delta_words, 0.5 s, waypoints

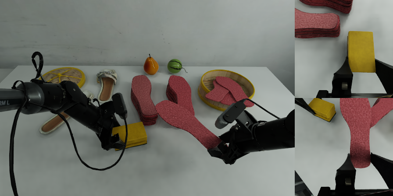R 204 422 272, -38 85 37, 71 2 70, 58. L -81 456 322, 47 87 12, 28 -2 -96, 61. Camera 512, 1 67 74, 100 -1 0

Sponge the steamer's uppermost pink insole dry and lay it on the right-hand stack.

R left 44 up 25 away 106 tipnear 7 cw 32 tipleft 1 close 3 L left 1 near 1 tipaway 0 close 12
